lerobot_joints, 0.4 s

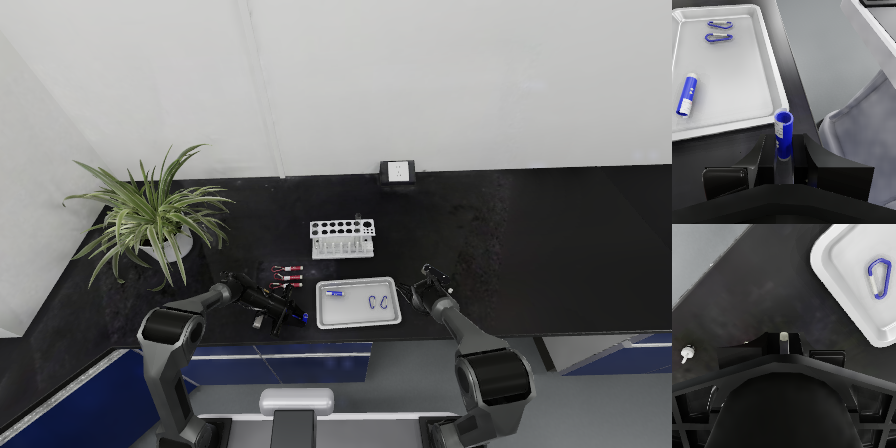R joints 9 96 -52 -16 38 59, 330 -286 60, 28 -14 -95, 62 78 7, 7. L joints -11 117 -61 -60 61 -52, 296 71 45, -16 -74 -65, -98 17 5, 12. Camera -56 -58 921, 63 2 -77, 0 -100 -3
{"right_j1.pos": 9.0, "right_j2.pos": 95.9, "right_j3.pos": -51.6, "right_j4.pos": -15.8, "right_j5.pos": 38.1, "right_j6.pos": 58.7, "right_grip.pos": 9, "left_j1.pos": -11.0, "left_j2.pos": 116.8, "left_j3.pos": -61.4, "left_j4.pos": -60.1, "left_j5.pos": 61.3, "left_j6.pos": -51.8, "left_grip.pos": 14}

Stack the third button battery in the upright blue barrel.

{"right_j1.pos": 17.5, "right_j2.pos": 99.5, "right_j3.pos": -62.4, "right_j4.pos": -9.6, "right_j5.pos": 45.0, "right_j6.pos": 51.6, "right_grip.pos": 4, "left_j1.pos": -11.0, "left_j2.pos": 116.8, "left_j3.pos": -61.4, "left_j4.pos": -60.1, "left_j5.pos": 61.3, "left_j6.pos": -51.8, "left_grip.pos": 0}
